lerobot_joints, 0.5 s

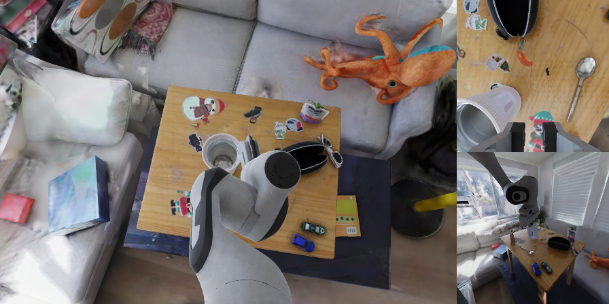R joints 4 10 -7 -134 22 149 97, 535 -17 178, 13 17 -98, -94 -28 -17, 15. Camera 341 21 1028, 30 2 -95, 8 -100 0
{"j1.pos": 4.0, "j2.pos": 9.6, "j3.pos": -6.9, "j4.pos": -134.1, "j5.pos": 22.3, "j6.pos": 148.7, "j7.pos": 96.6, "grip.pos": 19}

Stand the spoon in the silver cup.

{"j1.pos": -3.3, "j2.pos": 8.4, "j3.pos": -9.6, "j4.pos": -136.2, "j5.pos": 32.1, "j6.pos": 137.2, "j7.pos": 85.2, "grip.pos": 20}
